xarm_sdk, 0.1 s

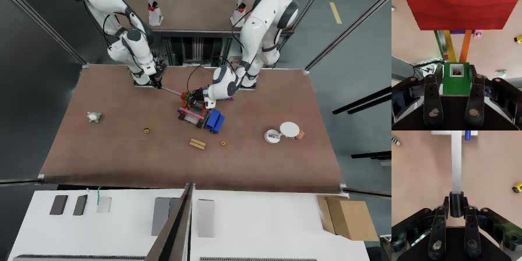R 277 -260 281, 7 8 -99, 92 -40 3, 24. L 378 -24 283, -29 -63 -72, 91 -42 1, 40. Camera 877 25 1053, -31 0 -95, -2 100 0
right.set_servo_cartesian([277.4, -260.1, 280.7, 178.0, -5.8, 66.9])
right.set_gripper_position(244)
left.set_servo_cartesian([378.3, -23.7, 283.0, 179.3, 44.0, 64.5])
left.set_gripper_position(401)

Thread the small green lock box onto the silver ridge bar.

right.set_servo_cartesian([273.3, -270.2, 280.4, 178.1, -5.4, 66.1])
right.set_gripper_position(0)
left.set_servo_cartesian([382.3, -24.3, 280.0, 180.0, 44.1, 65.5])
left.set_gripper_position(0)
